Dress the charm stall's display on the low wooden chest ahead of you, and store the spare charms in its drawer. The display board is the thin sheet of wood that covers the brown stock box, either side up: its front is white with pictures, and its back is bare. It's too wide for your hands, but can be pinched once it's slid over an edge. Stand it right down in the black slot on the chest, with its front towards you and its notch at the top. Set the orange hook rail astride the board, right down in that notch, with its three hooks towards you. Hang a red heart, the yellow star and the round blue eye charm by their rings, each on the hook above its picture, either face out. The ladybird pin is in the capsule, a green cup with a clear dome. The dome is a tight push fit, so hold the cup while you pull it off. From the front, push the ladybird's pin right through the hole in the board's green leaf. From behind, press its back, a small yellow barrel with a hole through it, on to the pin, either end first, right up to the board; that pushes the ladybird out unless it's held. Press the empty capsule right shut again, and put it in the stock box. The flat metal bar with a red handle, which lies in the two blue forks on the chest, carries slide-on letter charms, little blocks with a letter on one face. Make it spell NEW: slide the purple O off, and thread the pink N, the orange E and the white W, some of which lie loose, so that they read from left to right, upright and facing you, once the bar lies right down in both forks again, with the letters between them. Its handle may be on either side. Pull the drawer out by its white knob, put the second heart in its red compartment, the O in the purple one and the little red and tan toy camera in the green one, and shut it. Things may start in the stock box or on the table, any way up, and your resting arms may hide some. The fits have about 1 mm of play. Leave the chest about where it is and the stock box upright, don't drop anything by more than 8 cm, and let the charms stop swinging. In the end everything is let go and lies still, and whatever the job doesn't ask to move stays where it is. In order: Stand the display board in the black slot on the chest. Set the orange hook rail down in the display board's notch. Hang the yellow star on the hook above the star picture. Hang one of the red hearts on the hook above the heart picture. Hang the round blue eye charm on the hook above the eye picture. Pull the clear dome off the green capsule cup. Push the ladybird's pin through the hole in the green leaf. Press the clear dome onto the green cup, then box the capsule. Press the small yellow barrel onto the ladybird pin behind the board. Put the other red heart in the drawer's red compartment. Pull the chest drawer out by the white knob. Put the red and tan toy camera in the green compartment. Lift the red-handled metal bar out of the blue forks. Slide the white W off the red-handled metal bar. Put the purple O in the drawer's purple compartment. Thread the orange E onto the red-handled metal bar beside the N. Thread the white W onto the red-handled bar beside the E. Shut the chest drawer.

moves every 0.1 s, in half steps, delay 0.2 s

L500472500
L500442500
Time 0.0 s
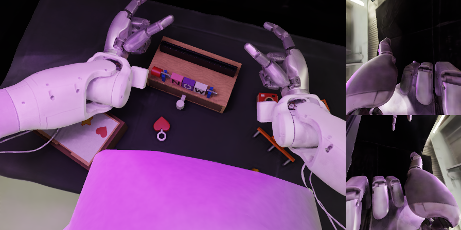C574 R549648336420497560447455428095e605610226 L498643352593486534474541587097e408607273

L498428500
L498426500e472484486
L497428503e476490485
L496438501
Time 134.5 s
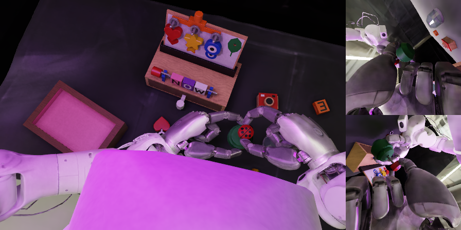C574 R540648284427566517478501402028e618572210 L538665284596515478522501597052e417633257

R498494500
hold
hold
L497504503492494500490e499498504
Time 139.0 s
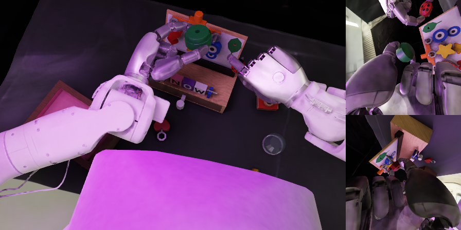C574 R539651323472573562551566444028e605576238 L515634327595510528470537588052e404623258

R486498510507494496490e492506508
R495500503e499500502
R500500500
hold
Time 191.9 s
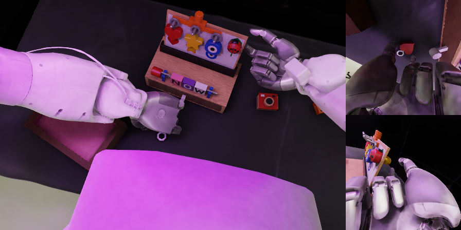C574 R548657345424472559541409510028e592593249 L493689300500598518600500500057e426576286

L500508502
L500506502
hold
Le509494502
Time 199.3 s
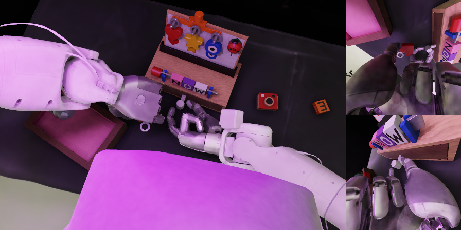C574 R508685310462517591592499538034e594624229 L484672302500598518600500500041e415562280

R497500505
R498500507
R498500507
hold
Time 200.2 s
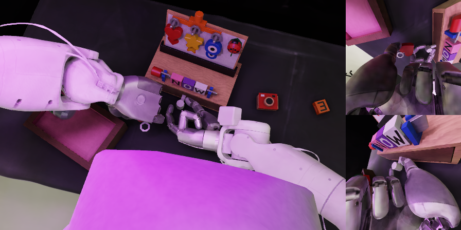C574 R507685312462517591592499538034e593624230 L484672302500598518600500500041e415562280

R502500500500500500486
R502500500500500500486
R502500500500500500486
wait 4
R498500490
R493500479
R490500476
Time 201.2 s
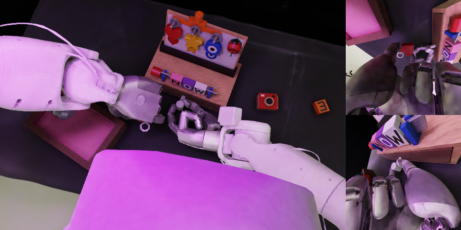C574 R507685311462517591592499539017e593624230 L484672302500598518600500500041e415562280

R494500485
R494500485
R492500477
R492500475
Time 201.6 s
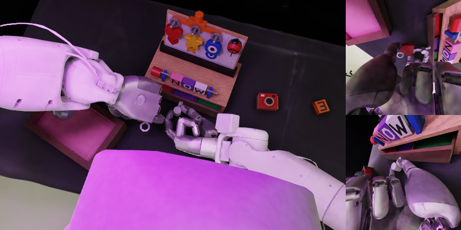C574 R505685307462517591592499539017e594624228 L484672302500598518600500500041e415562280

R490500478
R493502481
R494502483
R494500483
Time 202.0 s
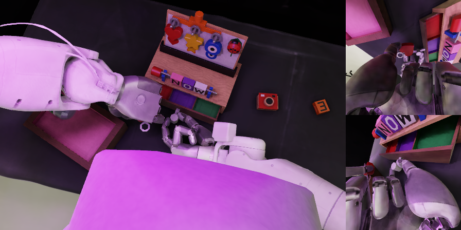C574 R503685302462517591592499539017e595625226 L484672302500598518600500500041e415562280

R494500483
R494500485
R497500486
R497500488
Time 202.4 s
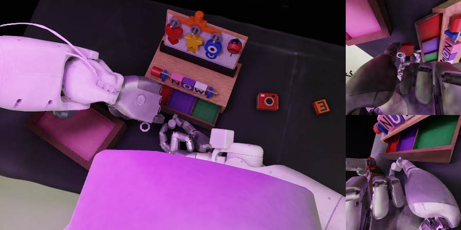C574 R501685298462517591592499539017e596625225 L484672302500598518600500500041e415562280

R498502490
R498502490
R499500494
R499500496
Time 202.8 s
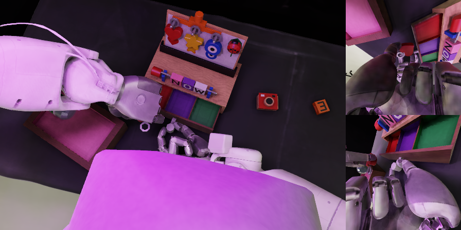C574 R500685296462517591592499539017e596626224 L484672302500598518600500500041e415562280

R499500494
R498500492
R499500494
R499502494
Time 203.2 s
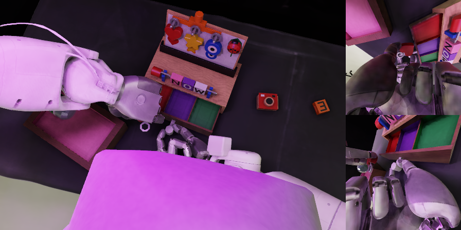C574 R500685294462517591592499539017e596626223 L484672302500598518600500500041e415562280

R499502494
R499500494
R499500494
R499500496
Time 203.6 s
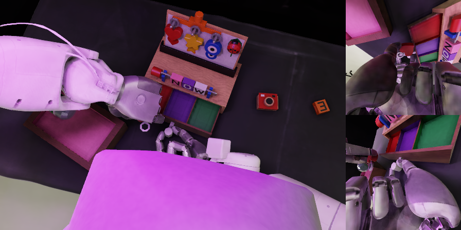C574 R499685293462517591592499539017e596626223 L484672302500598518600500500041e415562280

R499500496
R499500494
R499500494
R499500494
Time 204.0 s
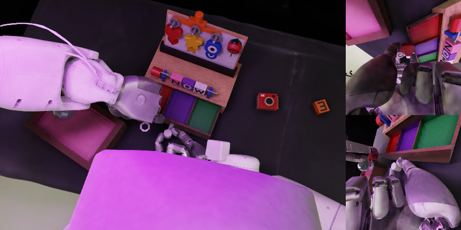C574 R499685292462517591592499539017e596626223 L484672302500598518600500500041e415562280

R499500496
hold
hold
hold
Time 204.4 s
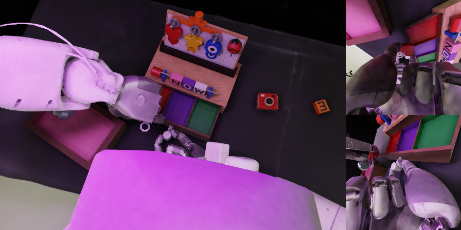C574 R498685291462517591592499539017e596626222 L484672302500598518600500500041e415562280

hold
R500500500500500500519
R500502500500500500519
R500502500500500500514
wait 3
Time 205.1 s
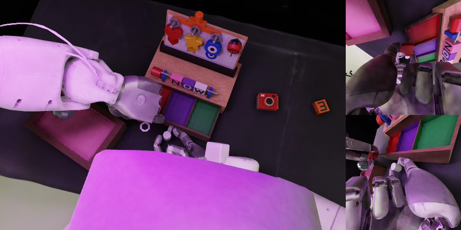C574 R499685291462517591592499538031e597626222 L484672302500598518600500500041e415562280

hold
R509474479
R516446457
R515468476
R507494496
hold
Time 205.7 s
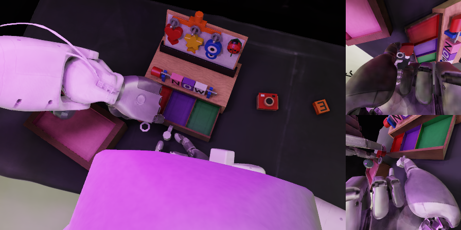C574 R500678286462517591592499539031e601623219 L484672302500598518600500500041e416562280

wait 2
L510490535500492500490e503506503
L529470594500478500490e506520509
L532464599500476500490e506522509
L515484544500488498490e503510505
